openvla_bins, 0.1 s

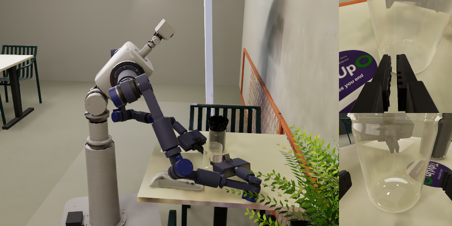R 249 239 1790, -41 -16 90, 91 -15 39, 81. L 185 209 1913, 61 57 -55, -76 24 -60, 5. Base. Camera 912, 0 -94 -34

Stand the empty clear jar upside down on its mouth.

128 128 129 128 128 128 254 128 128 127 128 128 128 9 128 128 128
